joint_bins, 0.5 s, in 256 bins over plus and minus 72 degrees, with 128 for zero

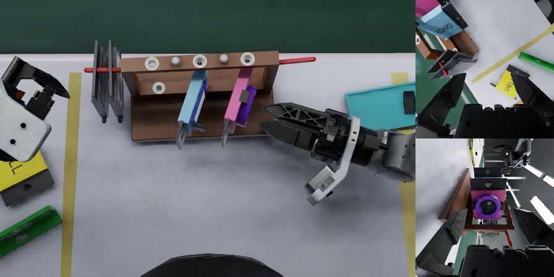R joints -57 -57 85 30 -45 -39 -61, 284 -69 80, 30 95 1, -1 0 100, 81. L joints -66 80 -52 23 -25 -36 -91, 263 208 125, -4 -43 -90, -80 55 -23, 82. Camera 87 5 847, 22 1 -98, 0 -100 -1

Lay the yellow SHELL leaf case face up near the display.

132 118 128 120 125 129 123 255 123 128 110 137 162 95 149 255
